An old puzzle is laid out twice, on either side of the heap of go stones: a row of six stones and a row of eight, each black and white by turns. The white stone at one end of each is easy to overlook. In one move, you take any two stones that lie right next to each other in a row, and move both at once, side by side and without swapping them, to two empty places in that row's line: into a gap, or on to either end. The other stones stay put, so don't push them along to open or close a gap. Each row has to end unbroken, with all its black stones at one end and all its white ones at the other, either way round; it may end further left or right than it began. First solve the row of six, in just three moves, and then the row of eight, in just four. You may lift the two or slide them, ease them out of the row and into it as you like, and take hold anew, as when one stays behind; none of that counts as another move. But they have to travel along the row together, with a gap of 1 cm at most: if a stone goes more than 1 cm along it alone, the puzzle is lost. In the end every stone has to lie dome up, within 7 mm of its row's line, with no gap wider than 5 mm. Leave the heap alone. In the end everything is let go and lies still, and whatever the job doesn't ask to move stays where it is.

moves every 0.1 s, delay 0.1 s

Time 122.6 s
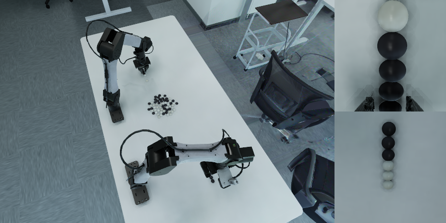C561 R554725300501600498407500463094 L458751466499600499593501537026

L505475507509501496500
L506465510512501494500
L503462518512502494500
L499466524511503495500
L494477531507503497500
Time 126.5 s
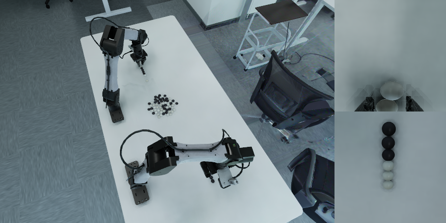C561 R554725300501600498407500463094 L452751482499600499585501552026

hold
hold
hold
hold
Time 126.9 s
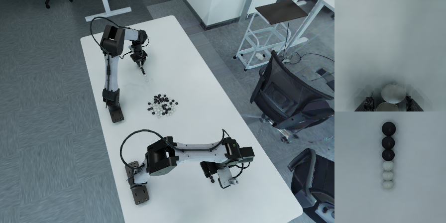C561 R554725300501600498407500463094 L452752482499600499584501554026

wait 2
L501491503503500499500
L502482506505500498500
L505478506506500498500
L507474506507500497500
L509475504507500497500
L511476501507500497500
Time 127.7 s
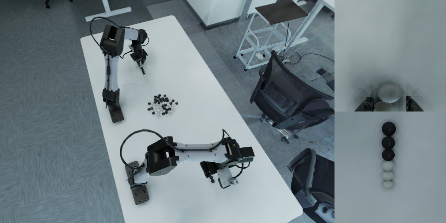C561 R554725300501600498407500463094 L452751483500600500584500555026

L507480501505501498500
L503484502504501498500
L502488501503501499500
L500489501503501499500
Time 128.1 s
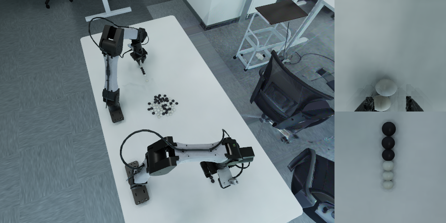C561 R554725300501600498407500463094 L453749483500600502583498556026

L501489501503502499500
L502489501503502499500
L503489500503502499500
L503489500503502499500
L503489500503502499500
L503489500503502499500
L502489500503502499500
L501491500502502499500
L500495499
L500500498
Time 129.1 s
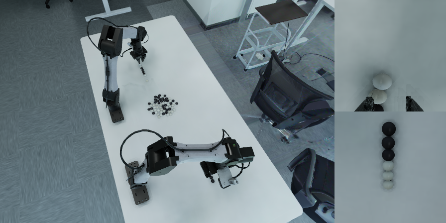C561 R554725300501600498407500463094 L453746484502600505583496556026

L500502497
L500502497
L499502498
L499502498
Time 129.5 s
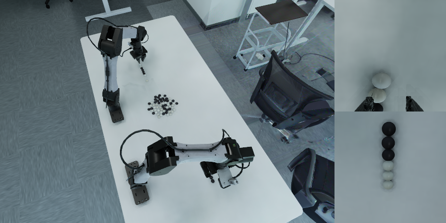C561 R554725300501600498407500463094 L453746484502600505584496555026

L499502498
L499502498
L499502498
L499502498
L499502498
L498506497498500501500
L498511496497500502500
L497514496496500502500
L496518495495500502500
L495520494494499503500
L496521493494500503500
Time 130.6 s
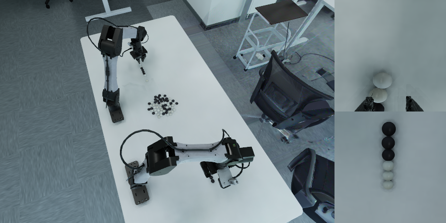C561 R554725300501600498407500463094 L453746484502600504584496554026

L497519494495500502500
L497517494495500502500
L497515495496500502500
L497515495496500502500
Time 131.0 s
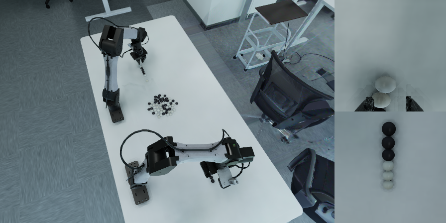C561 R554725300501600498407500463094 L453748483501600502584498554026

L498514495496500502500
L498513495496500502500
L498513495496500502500
L497513496497500502500
L498510496497500502500
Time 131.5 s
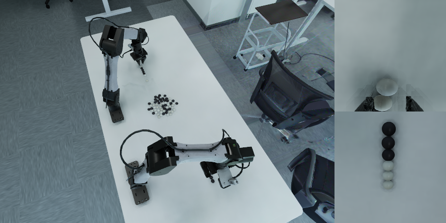C561 R554725300501600498407500463094 L453750483500600501584499554026

L498506498
L499503499
hold
hold
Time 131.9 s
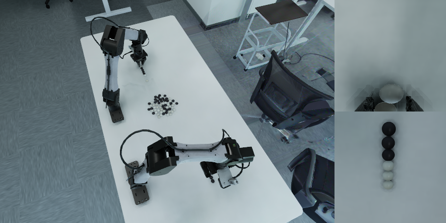C561 R554725300501600498407500463094 L452752482499600499584501554026

hold
hold
L499501499
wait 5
L501491504503500499500
L502481507506500498500
L505477507507500497500
L507474506508500497500
L509473506508499497500
L509475505508499497500
L507480505506499497500
L503484506505499498500
